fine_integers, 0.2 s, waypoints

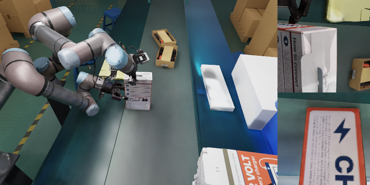R 606 211 113, 90 8 -43, -9 100 0, 69. L 674 163 343, 17 65 -74, -7 76 65, 87. Camera 789 -594 961, -10 70 -71, 99 14 0
60622,21115,11251,-905,20099,615,6927,67414,16311,34253,-46,27728,10364,8744

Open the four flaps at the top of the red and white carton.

60620,21109,11256,-903,20097,604,2869,67491,16630,33859,-72,27899,10395,8747
